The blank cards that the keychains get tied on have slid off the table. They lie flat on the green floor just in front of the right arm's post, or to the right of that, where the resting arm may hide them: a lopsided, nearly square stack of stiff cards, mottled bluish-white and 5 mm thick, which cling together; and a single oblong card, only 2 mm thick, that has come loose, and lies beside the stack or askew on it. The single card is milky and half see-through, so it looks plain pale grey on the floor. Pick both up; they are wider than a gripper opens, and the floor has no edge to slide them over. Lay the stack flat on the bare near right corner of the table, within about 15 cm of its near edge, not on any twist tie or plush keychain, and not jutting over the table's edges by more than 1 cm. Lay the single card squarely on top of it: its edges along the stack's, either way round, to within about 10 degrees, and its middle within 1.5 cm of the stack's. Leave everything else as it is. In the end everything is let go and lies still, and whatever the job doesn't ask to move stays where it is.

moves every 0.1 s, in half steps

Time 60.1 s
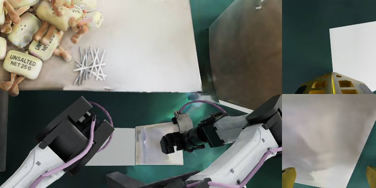C572 R600755251490598481598512514085 L518759252534594497594466495000

L497508495
L497508495
R498504500 L497508495
R496508499 L497508495
R494510499 L497508495
R488512496 L497508495
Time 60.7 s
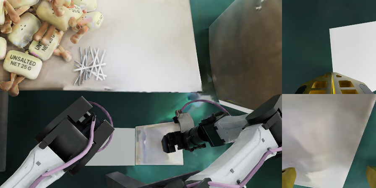C572 R601756252491598482598511514085 L518759252534594497594466495000

R481512493 L497508495
R479512493 L497508495
R477508494 L497508495
R475506494 L497508495
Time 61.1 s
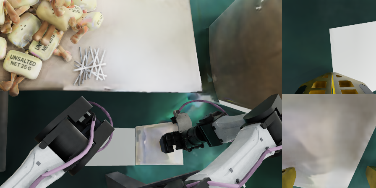C572 R600756252491598481598512514085 L518759252534594497594466495000

R471506493 L497508495
R469506491 L497508495
R473506492 L497508495
R475506490499500504500 L497508495
